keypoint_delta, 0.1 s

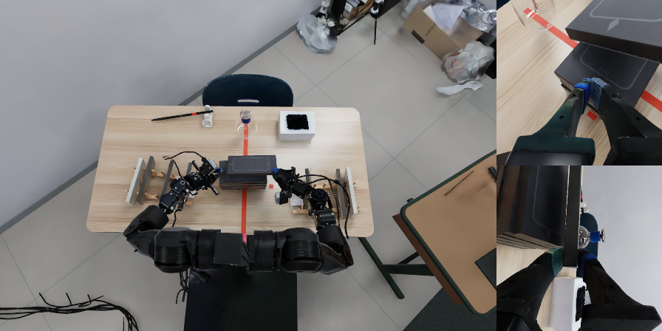R 86 1041 336, -75 28 60, -2 -91 41, 13. L -120 1090 358, 65 56 51, 61 0 -79, 0. Camera 1210, -1 94 33, 100 1 0

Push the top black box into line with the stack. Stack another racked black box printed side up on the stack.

R499510498499489506500513495 L500500500
